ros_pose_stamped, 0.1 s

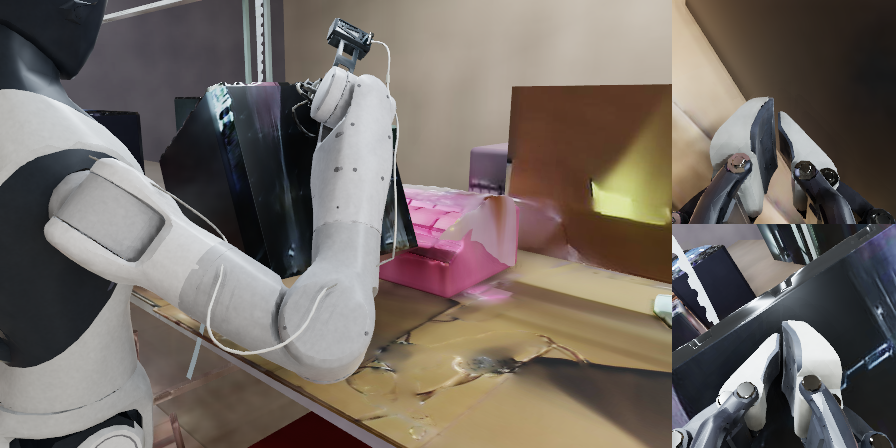R 427 -151 446, 54 84 7, 78 -47 -42, 0. L 453 135 99, 44 -88 -20, -55 -44 71, 0. Camera -253 -881 451, 68 69 -24, 71 -70 -1
right_pose: {position: {x: 0.4267, y: -0.1506, z: 0.4460}, orientation: {x: -0.655, y: -0.189, z: -0.551, w: 0.481}}
right_gripper: {position: 0.0000}
left_pose: {position: {x: 0.4528, y: 0.1351, z: 0.0994}, orientation: {x: 0.765, y: -0.115, z: 0.365, w: 0.518}}
left_gripper: {position: 0.0000}

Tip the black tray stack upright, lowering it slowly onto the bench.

right_pose: {position: {x: 0.4213, y: -0.1592, z: 0.4337}, orientation: {x: -0.649, y: -0.186, z: -0.547, w: 0.495}}
left_pose: {position: {x: 0.4508, y: 0.0993, z: 0.0702}, orientation: {x: 0.763, y: -0.098, z: 0.345, w: 0.538}}
